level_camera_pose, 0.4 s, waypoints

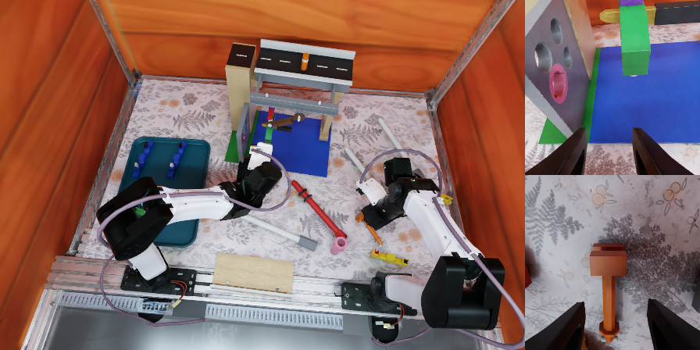R 338 873 326, -4 99 11, 85 -3 52, 44. L 2 811 485, 10 42 90, 98 9 -15, 34. Camera 940, 1 88 47, 100 -2 0
R584718332496599511585497552044 L501703371510542590598509485034

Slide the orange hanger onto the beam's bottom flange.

R585718328496600507586500551045 L502700372512540591599506485035
